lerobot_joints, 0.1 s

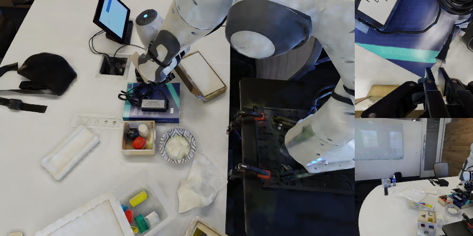R joints -3 47 -25 -112 17 150 109, 490 -302 116, -15 -9 -98, 55 -83 0, 13. Camera 407 298 914, 3 -45 -89, -100 -7 0
{"j1.pos": -3.3, "j2.pos": 47.0, "j3.pos": -24.7, "j4.pos": -112.1, "j5.pos": 17.1, "j6.pos": 149.5, "j7.pos": 108.5, "grip.pos": 14}

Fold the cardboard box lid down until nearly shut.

{"j1.pos": -4.4, "j2.pos": 44.2, "j3.pos": -25.6, "j4.pos": -116.1, "j5.pos": 17.0, "j6.pos": 151.0, "j7.pos": 106.1, "grip.pos": 15}
